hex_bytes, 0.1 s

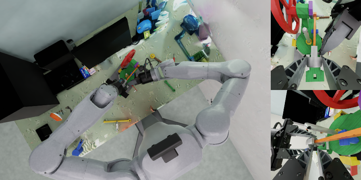R -38 985 80, -89 35 -29, 25 91 33, 8. L -72 989 73, 28 91 32, 78 -2 -62, 36. Camera 1154, 0 100 4, 100 0 0

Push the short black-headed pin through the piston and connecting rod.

80F801809800800800FFF800800800800800800FFF
